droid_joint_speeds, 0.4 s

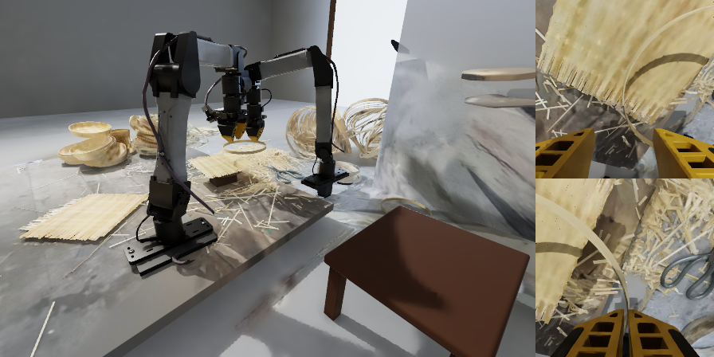R joints 38 95 82 -78 1 11, 234 -133 225, 0 -1 -100, 45 -89 1, 2. L joints -61 106 105 -89 0 -87, 163 10 266, 0 0 -100, 44 -90 0, 44. Camera -520 437 458, 70 -59 -40, -65 -76 0

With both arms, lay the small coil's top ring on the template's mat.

[0.01, 0.00, 0.00, 0.00, 0.01, 0.01, 1.00, 0.03, -0.08, -0.35, 0.16, 0.01, 0.03, 0.54]
